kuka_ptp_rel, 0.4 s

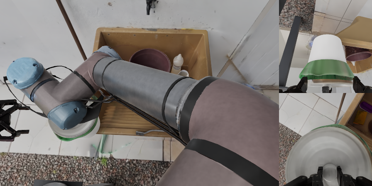R joints 141 -54 90 -126 -91 -158, 317 299 505, 0 0 -100, 50 -86 0, 29. L joints 130 -67 131 -116 -140 136, 283 453 494, 20 -84 -50, 97 23 -1, 87. Camera 107 17 1201, 39 4 -92, 5 -100 -2

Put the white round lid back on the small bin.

R: PTP_REL {A1 -0.01, A2 0.06, A3 0.00, A4 0.00, A5 0.00, A6 0.00}
R: GRIP(50.9)
L: GRIP(87.3)
